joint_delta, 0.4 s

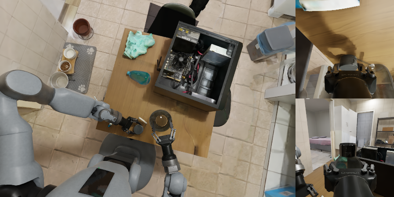R joints -121 75 43 137 15 0 -24, 339 -170 236, 90 42 -13, 43 -90 1, 77. L joints 157 64 -63 -107 122 9 -6, 247 -63 19, -19 -68 -71, 96 -29 1, 60. Camera 325 -105 1015, 13 3 -99, 25 -97 0

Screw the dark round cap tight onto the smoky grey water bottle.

R501498500499500496500477 L408456497416438455473480
